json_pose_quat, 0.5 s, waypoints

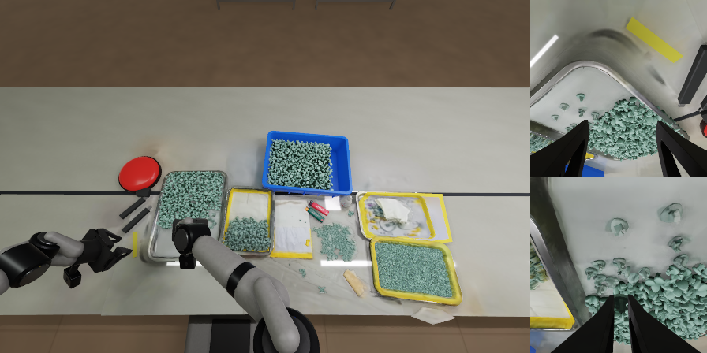R 500 51 76, 31 0 -95, 0 100 1, 11. L 432 260 124, 26 -22 -94, 65 76 0, 54. Camera 338 -176 791, 45 0 -89, 1 -100 0
{"right": {"position": [0.500, 0.051, 0.076], "rotation": [0.159, 0.002, 0.987, 0.002], "gripper": 0.011}, "left": {"position": [0.432, 0.260, 0.124], "rotation": [0.163, 0.339, 0.925, -0.058], "gripper": 0.054}}

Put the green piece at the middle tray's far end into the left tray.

{"right": {"position": [0.488, 0.072, 0.058], "rotation": [0.157, -0.001, 0.988, 0.003], "gripper": 0.007}, "left": {"gripper": 0.055}}
